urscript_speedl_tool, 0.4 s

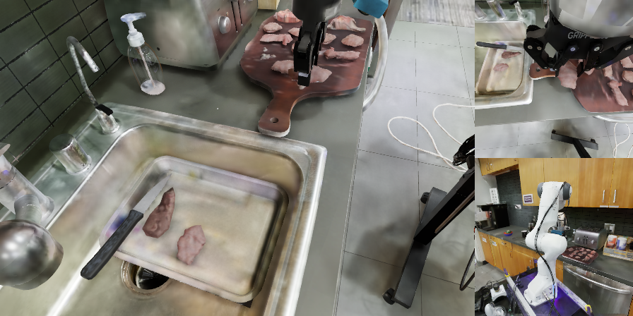R 111 341 476, 2 100 2, 40 -3 91, 47. Camera 422, -5 78 63, 100 7 0

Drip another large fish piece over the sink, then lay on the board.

speedl(in_tool([-0.035, 0.108, -0.002, -0.02, 0.01, -0.17]), a=5)
rq_move(236)
